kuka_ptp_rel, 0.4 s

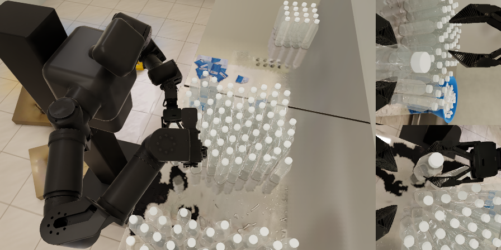R joints 90 -115 -103 -137 -34 54 70, 331 -130 327, -11 36 -93, 96 27 0, 57. L joints 14 37 -30 -151 12 41 -23, 259 -80 250, 32 -88 -34, -94 -34 -1, 49. Camera 431 -526 1148, -14 53 -84, 97 26 0

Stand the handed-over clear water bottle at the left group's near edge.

R: GRIP(57.8)
L: PTP_REL {A1 16.96, A2 9.86, A3 7.69, A4 -2.66, A5 -0.53, A6 -13.46, A7 2.58}
L: GRIP(6.6)
